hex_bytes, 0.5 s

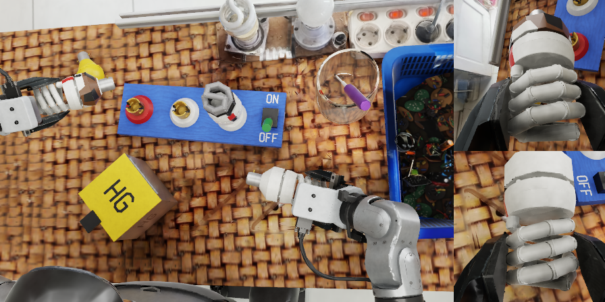R -14 781 52, -63 71 30, 26 -17 95, 52. L -415 698 208, 62 65 44, 14 46 -88, 49. Camera 853, -18 97 15, 98 18 0

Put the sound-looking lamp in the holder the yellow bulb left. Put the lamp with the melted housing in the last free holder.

8008008008008008008128FD7A187468C634C0883F
